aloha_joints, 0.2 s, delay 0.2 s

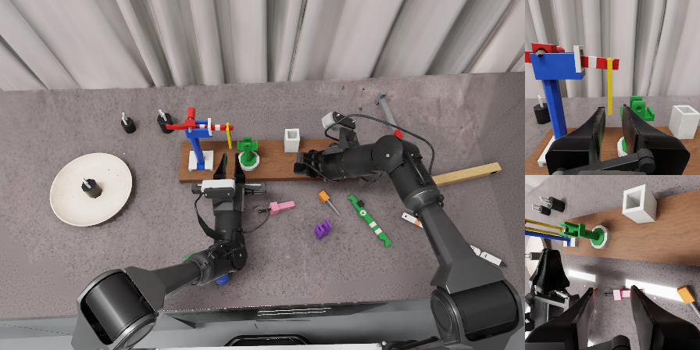R joints 14 94 -81 38 58 0, 376 -95 139, 30 58 -75, 8 -80 -59, 38. L joints -47 104 -50 -55 -65 31, 412 70 118, 100 -2 -1, -2 -100 -1, 18. Camera 2 9 852, 45 -1 -89, -3 -100 0
[-0.827, 1.823, -0.872, -0.962, -1.128, 0.546, 0.18, 0.244, 1.637, -1.422, 0.659, 1.015, -0.005, 0.38]

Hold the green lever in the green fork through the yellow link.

[-0.827, 1.821, -0.875, -0.965, -1.145, 0.547, 0.19, 0.218, 1.599, -1.328, 0.458, 1.029, -0.117, 0.38]
